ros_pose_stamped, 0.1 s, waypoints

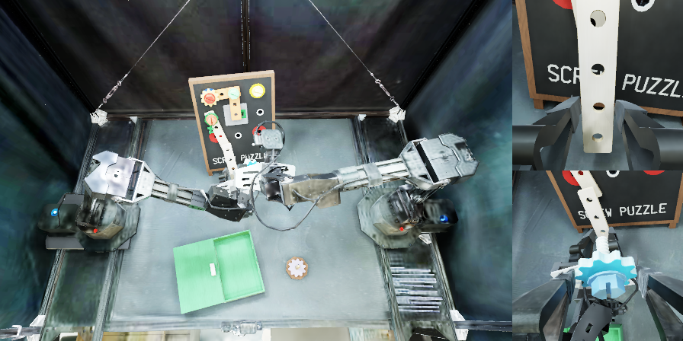R 62 -13 263, 60 34 -72, 19 -94 -29, 53. L 152 51 92, 82 12 -56, 21 -97 9, 30. Camera -286 -20 962, 44 -1 -90, -1 -100 0
right_pose: {position: {x: 0.0625, y: -0.0129, z: 0.2628}, orientation: {x: -0.926, y: -0.040, z: -0.334, w: 0.170}}
right_gripper: {position: 0.0529}
left_pose: {position: {x: 0.1517, y: 0.0506, z: 0.0917}, orientation: {x: -0.875, y: -0.114, z: -0.471, w: 0.010}}
left_gripper: {position: 0.0296}

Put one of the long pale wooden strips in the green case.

right_pose: {position: {x: 0.0510, y: -0.0167, z: 0.2645}, orientation: {x: -0.926, y: -0.057, z: -0.334, w: 0.169}}
right_gripper: {position: 0.0118}
left_pose: {position: {x: 0.1205, y: 0.0670, z: 0.0962}, orientation: {x: -0.893, y: -0.110, z: -0.437, w: 0.000}}
left_gripper: {position: 0.0000}
